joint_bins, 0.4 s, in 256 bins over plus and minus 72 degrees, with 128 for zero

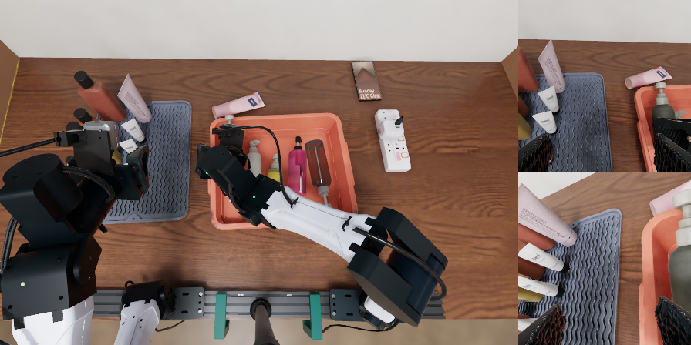R joints 55 106 67 9 19 47, 353 140 177, 74 46 -49, 18 -84 -51, 58. L joints 9 46 60 -44 13 4, 269 262 333, 87 -7 -49, -5 -100 6, 62. Camera 53 30 802, 36 -1 -93, 1 -100 2

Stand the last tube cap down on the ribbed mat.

101 108 126 109 105 155 155 126 174 142 131 140 162 166
